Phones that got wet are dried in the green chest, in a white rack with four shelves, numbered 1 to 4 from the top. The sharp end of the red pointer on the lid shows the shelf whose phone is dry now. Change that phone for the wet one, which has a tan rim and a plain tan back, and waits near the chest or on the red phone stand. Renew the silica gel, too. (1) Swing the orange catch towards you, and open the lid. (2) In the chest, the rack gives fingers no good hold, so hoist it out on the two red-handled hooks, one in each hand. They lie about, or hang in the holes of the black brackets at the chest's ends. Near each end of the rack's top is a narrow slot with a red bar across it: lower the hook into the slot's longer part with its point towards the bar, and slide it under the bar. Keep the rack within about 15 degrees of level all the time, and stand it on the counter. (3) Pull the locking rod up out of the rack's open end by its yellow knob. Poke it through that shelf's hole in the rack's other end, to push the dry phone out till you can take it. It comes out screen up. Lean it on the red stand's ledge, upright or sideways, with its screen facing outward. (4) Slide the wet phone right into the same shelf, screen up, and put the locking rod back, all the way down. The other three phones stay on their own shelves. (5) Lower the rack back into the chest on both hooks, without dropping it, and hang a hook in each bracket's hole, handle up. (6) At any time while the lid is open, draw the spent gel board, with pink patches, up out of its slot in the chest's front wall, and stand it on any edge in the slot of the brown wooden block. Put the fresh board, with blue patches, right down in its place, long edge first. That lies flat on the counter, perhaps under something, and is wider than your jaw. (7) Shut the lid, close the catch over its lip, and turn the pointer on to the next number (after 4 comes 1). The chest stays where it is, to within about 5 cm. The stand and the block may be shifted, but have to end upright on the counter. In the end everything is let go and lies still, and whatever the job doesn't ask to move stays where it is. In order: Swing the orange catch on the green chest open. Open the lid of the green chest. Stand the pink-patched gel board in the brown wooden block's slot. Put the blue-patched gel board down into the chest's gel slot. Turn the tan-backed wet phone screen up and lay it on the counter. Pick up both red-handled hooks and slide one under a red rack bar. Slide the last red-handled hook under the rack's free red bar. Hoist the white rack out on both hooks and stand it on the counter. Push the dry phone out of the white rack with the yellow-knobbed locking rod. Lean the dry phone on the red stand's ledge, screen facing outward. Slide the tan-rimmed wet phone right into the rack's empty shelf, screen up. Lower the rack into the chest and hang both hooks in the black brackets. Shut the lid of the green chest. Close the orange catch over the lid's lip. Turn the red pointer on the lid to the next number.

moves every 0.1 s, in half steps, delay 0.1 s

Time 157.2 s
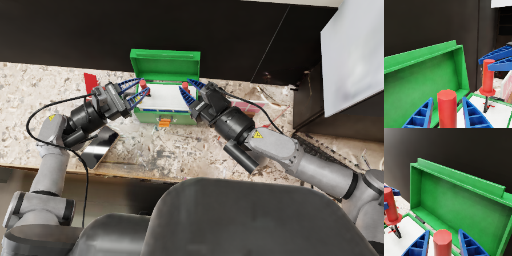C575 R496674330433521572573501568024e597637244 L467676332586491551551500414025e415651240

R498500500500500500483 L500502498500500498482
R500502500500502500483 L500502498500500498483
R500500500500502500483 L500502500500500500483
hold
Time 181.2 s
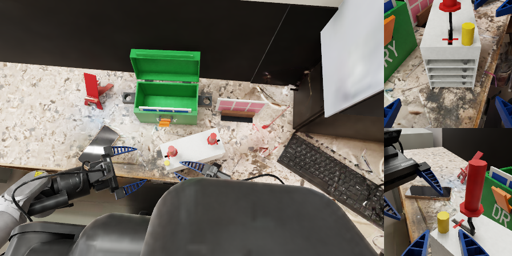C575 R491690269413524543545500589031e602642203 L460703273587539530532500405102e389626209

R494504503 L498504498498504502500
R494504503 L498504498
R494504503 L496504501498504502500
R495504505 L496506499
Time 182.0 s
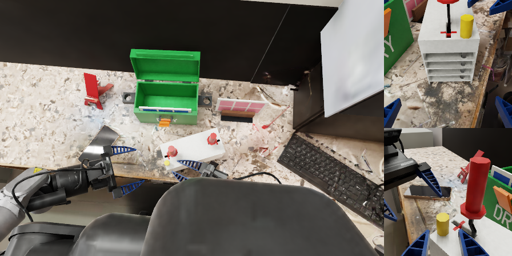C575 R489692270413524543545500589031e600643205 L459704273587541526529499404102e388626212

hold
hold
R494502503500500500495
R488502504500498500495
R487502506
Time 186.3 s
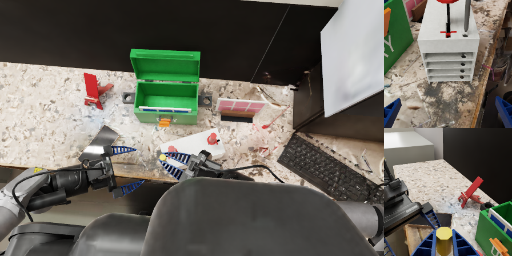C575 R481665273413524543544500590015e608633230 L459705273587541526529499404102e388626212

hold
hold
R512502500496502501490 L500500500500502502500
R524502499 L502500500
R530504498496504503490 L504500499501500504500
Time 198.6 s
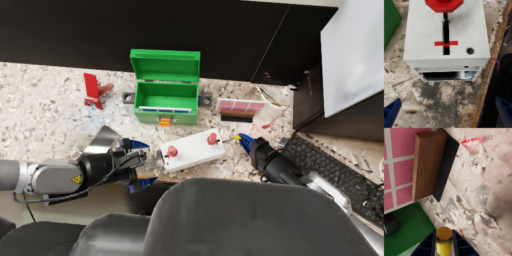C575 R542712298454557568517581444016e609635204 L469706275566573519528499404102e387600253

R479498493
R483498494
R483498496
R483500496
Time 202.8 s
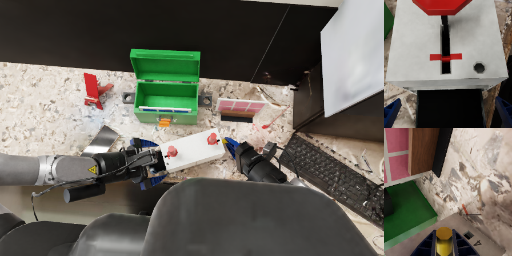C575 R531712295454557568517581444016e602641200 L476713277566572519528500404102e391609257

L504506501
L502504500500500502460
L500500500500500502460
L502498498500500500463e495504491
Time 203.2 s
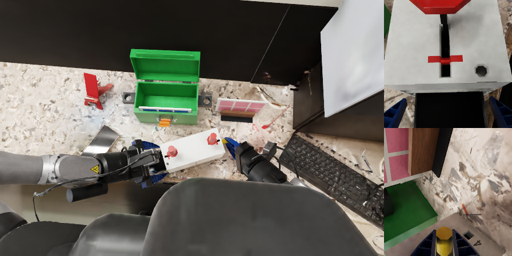C575 R531712295454557568517581444016e602641200 L476714277566573519528500404080e392610258

L500500500500500500482e494506487
L500500498498498500482
L500500498498498500482
hold
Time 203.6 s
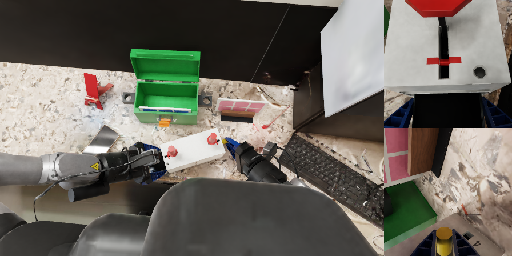C575 R531712295454557568517581444016e602641200 L477714277565573519528500404071e391610257

hold
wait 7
R508500503 L488500498
R519500506 L477500493
R527502507 L469500494
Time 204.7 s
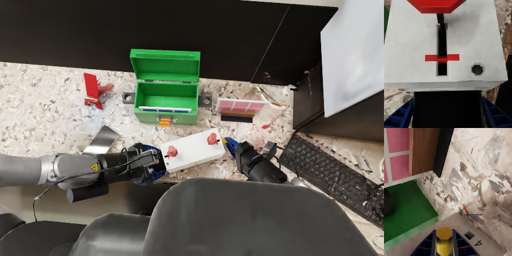C575 R531712295454557568517581444016e603641200 L475714277566573519529499404071e390610256

R529502506 L469500494
R521502505 L477500497
R521502507 L477500495
R525502507 L473498493
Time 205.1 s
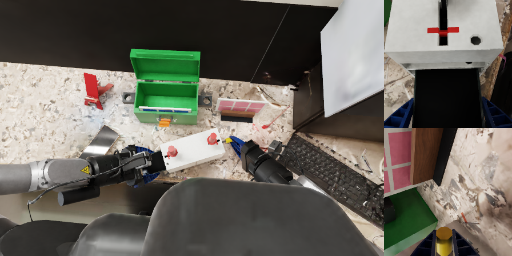C575 R535712296454557568517581444016e605638201 L470714275566573519529499404071e387609250

R529502506 L467500494
R527502507 L469500494
R521502505 L477500495
R521502505500500498490 L475502495
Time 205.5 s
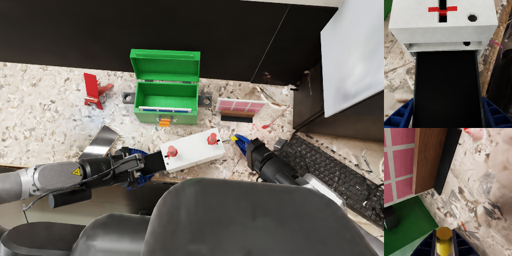C575 R540711297454557568517581444016e608636203 L465714274566573519529499404071e384609242

R523502507 L473500495
R527502509 L469500494
R527502507 L469500492
R521502505 L475500495
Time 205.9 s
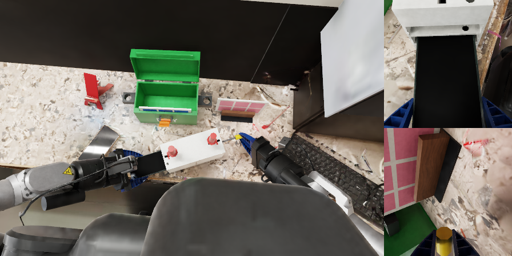C575 R544711299454557568517581444016e610634205 L460714272566573519528499404071e382610235

R521502505 L475500497
R525502505 L473500495502502500490
R529502506 L469500494
R527502507 L471500494
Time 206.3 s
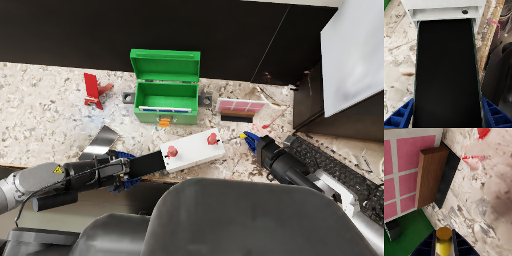C575 R548711300454557568517581444016e612632206 L455714271566573519528500404071e381609229

R519502506 L482500498
R519504506 L487496510503508504490
R525502507 L486492520507514507490
R529502506 L483492526509516507490
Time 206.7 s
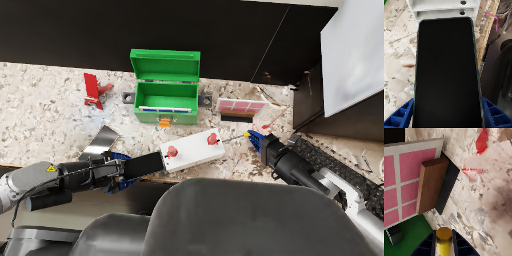C575 R551711301454557568517581444016e614630208 L451713271565574518525501403071e381608228

R525492503501500496490 L487494522507516505490
R522484497503498496490 L489492524507514507490
R522478495506498497490 L489492526507514507490
R520478497506498497490 L491492521507514505490
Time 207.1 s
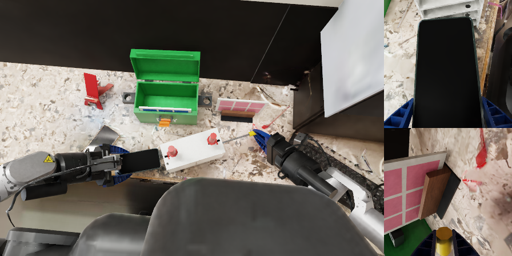C575 R555709301454557569519582445015e616627208 L449712275564576515515506401071e381606231

R513478492505496495490 L492494517507510505490
R509474491507494495490 L494496513505508505490
R507474489507494495490 L496496513503508504490
R507474489507496495490 L496496513504508501490
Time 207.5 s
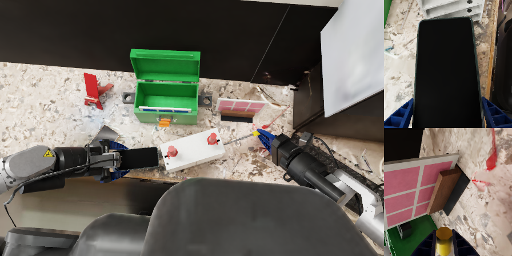C575 R557704300454554570523584450015e618623205 L447711278562577513508510401071e381605234

R505472489505496495490 L494496513504508503490
R505474489505496495490 L496496513503506504490
R507478491505496495490 L497496510502506502490
R502480488507494495490 L495496511504506503490
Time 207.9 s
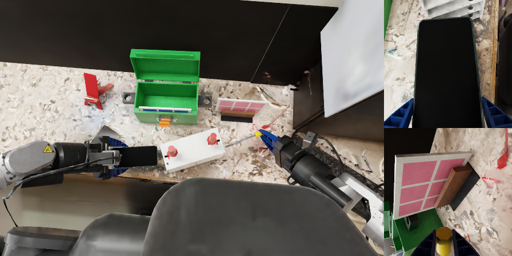C575 R557699298453553571527585455015e619620202 L446710280561578511504512401071e381605235

R496478486509492493490 L494494515504508503490
R492476487509492493490 L494494517504510503490
R492476487509492493490 L492494517504510503490
R494478487509494493490 L494494517504508503490
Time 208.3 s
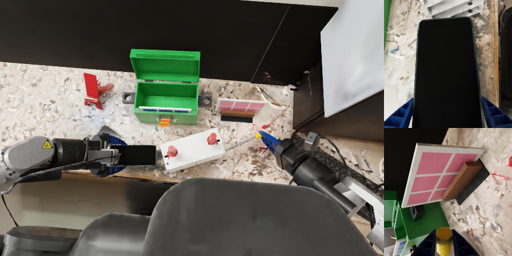C575 R556694296451550571533587463015e619618199 L445710282560579510498513401071e382605237

R490482485511494494490 L494494519507510505490
R482484484511492494490 L493494521507512505490
R480486486511492492490 L491492523507514505490e503506506
R480486488511492492490 L491492523507514507490
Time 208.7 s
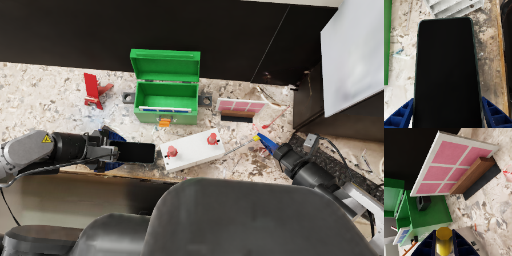C575 R553690293449546573540587472015e619618195 L444709285558581508490517402071e382605238

R482490488509492495490 L491492527507514507490
R482492488509492495490 L489492528509516507490
R482492488509492493490 L490490532509516507490
R483492490507494495490 L492490529507516507490
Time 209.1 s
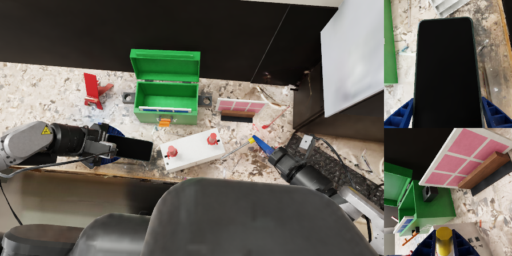C575 R549687291447543573545587481016e618618193 L442707289555583506479520404071e383605240

R483492490507494495490 L490490532509518507490
R483492490509494495490 L490490530509518507490
R483492490509494495490 L490490532509516507490
R485492490509494495490 L492488531509516507490
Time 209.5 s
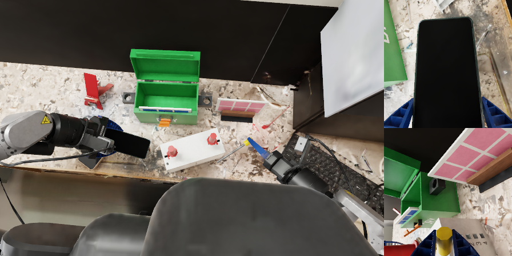C575 R545686289445541573550586489016e616620191 L439706294551586504467524409071e384605243

R483492490509494495490 L490488530509516507490
R483492490509494495490 L490488532509518507490
R480490488509492493490 L490490532509518507490
R482492488507492495490 L492490531509516507490
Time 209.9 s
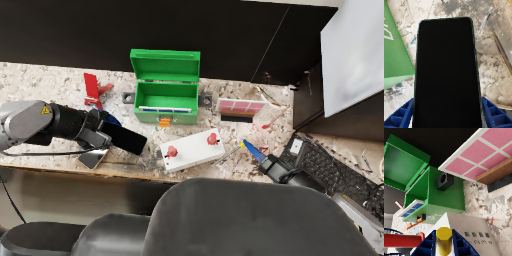C575 R541683287443538573554584498015e615621189 L437704299547588502455526415071e385606246

R482494488507494495490 L490490532509516507490
R482494488507494493490 L490488532509518507490
R480492488507492495490 L490488532509518507490
R482494488509492495490 L492490529507516507490
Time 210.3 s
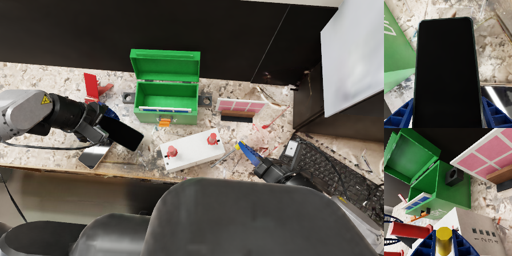C575 R537681285440536572557582506016e614621188 L435703304543590502444528422071e386606249

R482494488509494495490 L492490529507516507490
R480494488507494495490 L490490532509516507490
R480492488507492495490 L490490532509516507490
R483494490509492493490 L489490528507516507490
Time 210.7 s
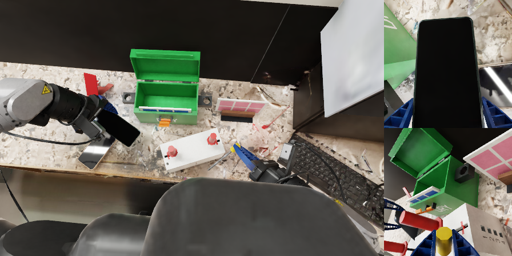C575 R533680283438533571560579515016e613622187 L433701310539592502434529431071e388607252

R481492490509492493490 L491490527507516507490
R479492491509492495490 L490490530509518507490
R481492490509492495490 L490488530509518507490
R481492490509494495490 L489490528507516507490
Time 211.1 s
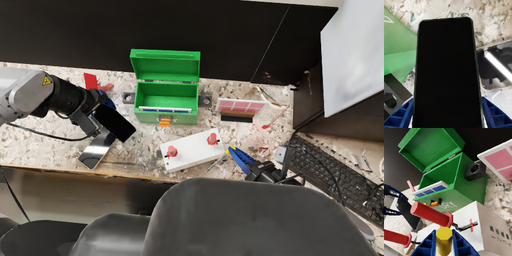C575 R529678281435532570562574524016e613622187 L431699315535594502425529441071e389608255

R481492490509492495490 L492490529507516507490
R481494490509492493490 L490490530509516507490
R479492493511492492490 L490488532509516509490
R481492492511492494490 L489490528507516507490
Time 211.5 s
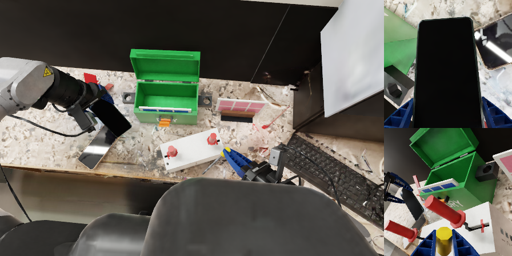C575 R525676279433529568564569533016e613623187 L428698320530595503417528452071e391608258

R481492492511492494490 L491488527509518507490
R479494493511490492490 L489490528509516507490
R477492493511490492490 L490488530507516507490
R481492492511490492490 L491490527507516507490
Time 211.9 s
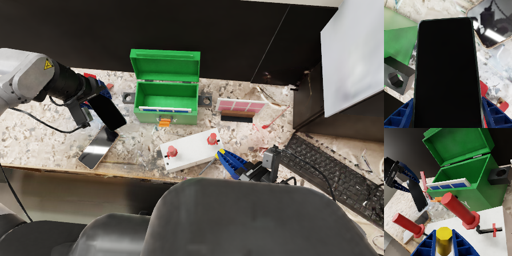C575 R521674278430527566565563543016e612624187 L426696325526597505411526463071e393608261

R481494492511490492490 L492490529509516507490
R481494492513490490490 L490490530507516507490
R479492493513490490490 L488488530507518509490
R481494494511492492490 L491488527509516507490
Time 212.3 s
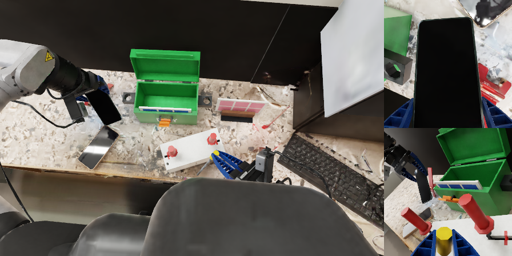C575 R517673276427525563565555553016e613625189 L424694330521597507406522476071e395608264

R479494495511490492490 L491490527509516507490
R479494495513490492490 L489490528507516507490
R477492495515488490490 L490488530507516509490
R481496496511490492490 L491488527507514507490
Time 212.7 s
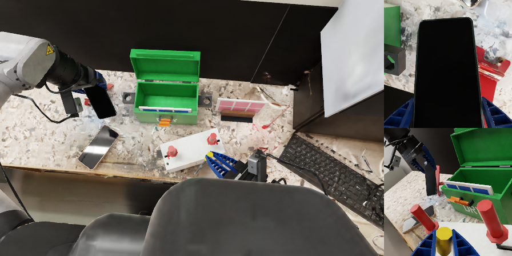C575 R512671275424524560564546562016e613626192 L422693335517598510402518488071e397607266

R481494496511490492490 L491490527507516507490
R481496494513490490490 L489490528507516507490
R479494495513488490490 L489488528509516507490
R481494496511490492490 L491490525507514507490
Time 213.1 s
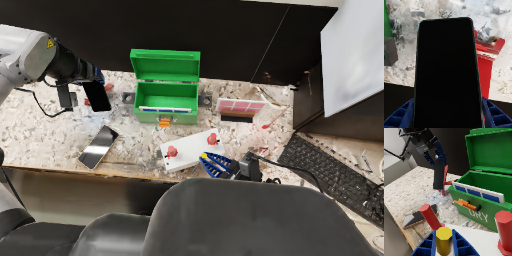C575 R508670274421523557561536570016e614627196 L420691340514598513401514500071e399607268

R484496498511492492490 L491492523507512507490
R485496496511492492490 L495492521507512505490
R487496496509492495490 L492492519505512505490
R490498497507494495490 L494492519505510505490
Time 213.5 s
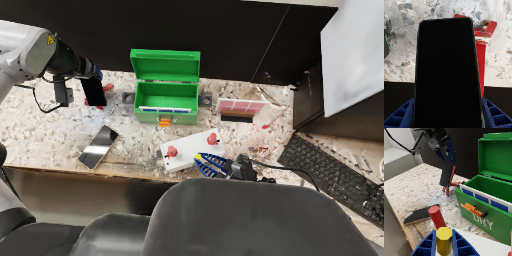C575 R504668274419522554558527577016e615627201 L418690344511598516401510510071e400607270

R490498497507494495490 L494492517504508503490
R490498497507494495490 L494492515504508503490
R494500499505496495490 L496494513504506503490
R494500499503496496490 L498494512504506503490
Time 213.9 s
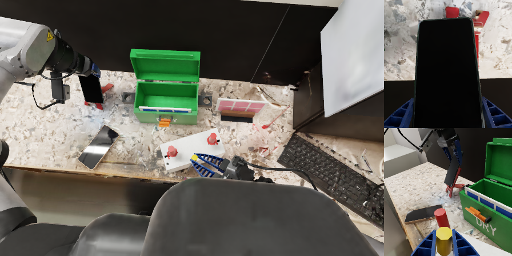C575 R502668273417522551556522580016e615627203 L417689346510598518401507516071e401607271

R494498499505496495490 L498494512503508504490
R494498499506496497490 L498494512502506502490
R496500499504498497490 L497494510502504502490
R496502499504498497490 L497494510502504502490
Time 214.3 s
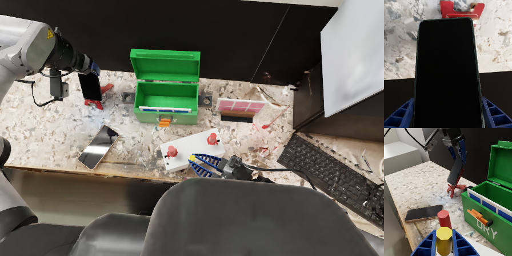C575 R501667273416522550554518582016e616627206 L417688348509598519402505520071e402607271

R496500501504496497490 L497494510504506501490
R496500501e504496518 L495496511504506503490
R496500499503498496490 L495496509503504504490
R496502499505498495490 L495496509503504504490
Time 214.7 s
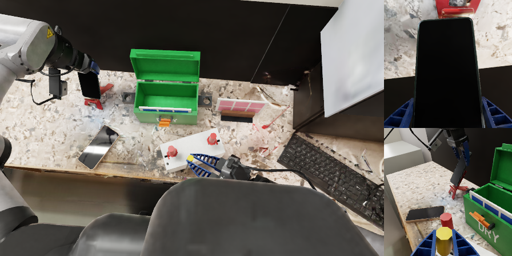C575 R500666273416522549553515584016e616627208 L416688350508598520403503523071e402606272

R494500499504496497490 L497494510502506502490
R496500499504496497490 L497494510502506502490
R496500501 L499494510
R496502501504498497490 L499496508502504502490
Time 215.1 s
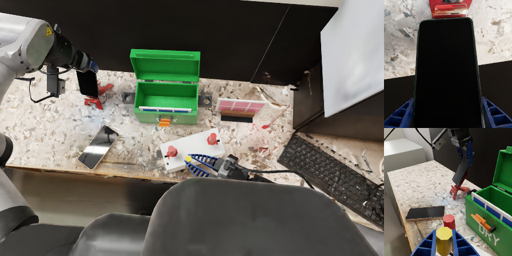C575 R498666272415522548551512585016e616627210 L415687351507597521404502526071e403606272

R498500500 L497496508
L499496506
L501496504
L500496502
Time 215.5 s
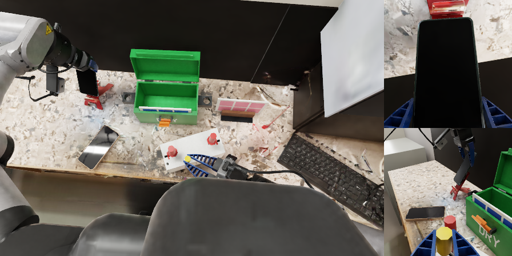C575 R498666272415522547550510586016e616627211 L415687352507597522404501528071e403606273

L498496502
L498498502
L498498502
L498498502
L498498502
L498498502
L498498502
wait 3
L500504502
L500508502498500502490
L500512500
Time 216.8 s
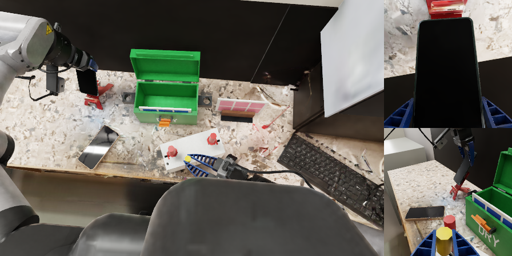C575 R498666272415522547550510586016e616627211 L415687352507597522404501528071e403607273

L502512500
L500510500498500500490
L500512498
L500510500496500503490
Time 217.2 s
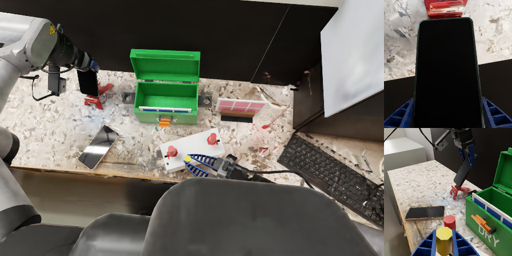C575 R498666272415522547550510586016e616627211 L415689352506598521404500528071e405608274

L502510500
L504508501
L500508500
L500510500498500500490
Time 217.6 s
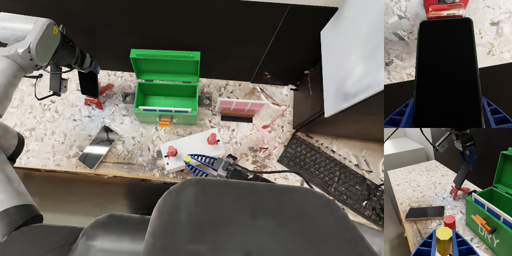C575 R498666272415522547550510586016e616627211 L415691352505598519404500528071e407608275

L500510500
L502510500496500501490
L502506500
L502504498
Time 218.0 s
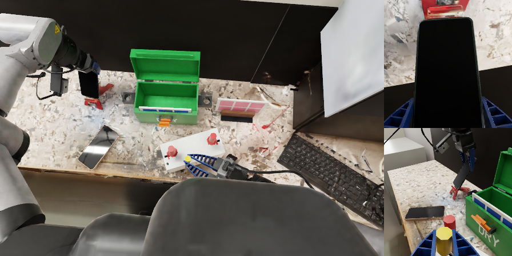C575 R498666272415522547550510586016e616627211 L415693353505598518404500528071e408609276

hold
hold
hold
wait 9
L500500500500500500523
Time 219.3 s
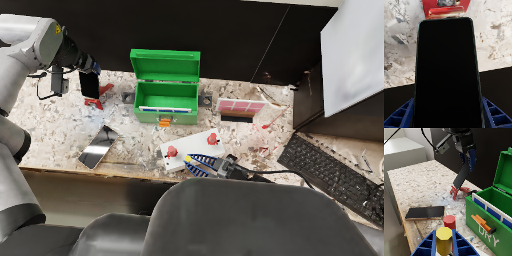C575 R498666272415522547550510586016e616627211 L415693352505598517404500528071e409609277

L500500500500500500523
L500500500500500500517
hold
hold
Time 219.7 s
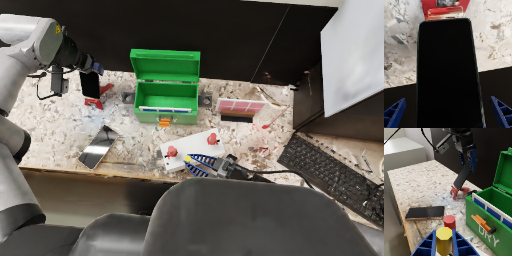C575 R498666272415522547550510586016e616627211 L415693352505598517404500528092e408609276

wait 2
L498478482500488500500
L495456462500474500500
L489464461500476500500
L494482469500480500500
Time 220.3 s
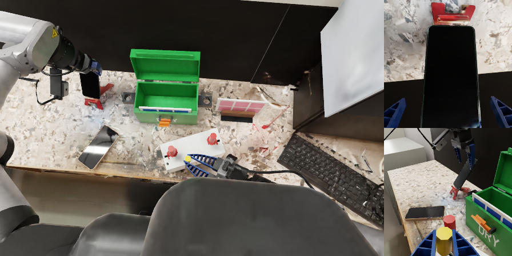C575 R498666272415522547550510586016e616627211 L414688348503598518401500516092e402606272

L496490472500480498500
L497490478500484498500
L495496476497482494500
L496502472497478490500
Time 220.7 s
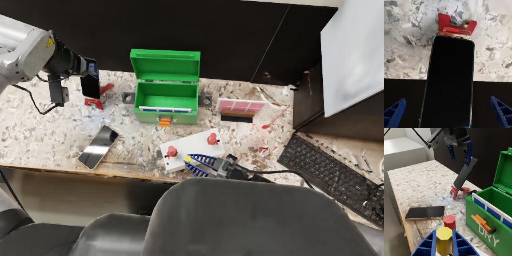C575 R498666272415522547550510586016e616627211 L414686343502598518400502502092e397603268

L494504472497478490500
L497508474494480489500
L497510474494478485500
L495512478496480486500
